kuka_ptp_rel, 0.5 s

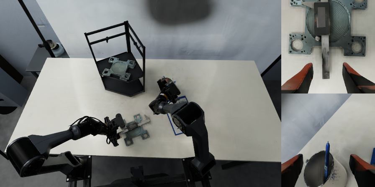R joints 31 120 -57 82 -58 -1, 446 -198 108, 82 -44 -36, -57 -61 -56, 84. L joints -45 78 -28 -12 26 33, 171 110 44, 14 -32 -94, -91 -42 0, 49. Camera -102 -38 920, 52 2 -86, 2 -100 -2

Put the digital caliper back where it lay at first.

R: GRIP(84.8)
L: PTP_REL {A1 0.20, A2 0.26, A3 0.16, A4 -0.31, A5 -0.36, A6 0.52}
L: GRIP(50.5)
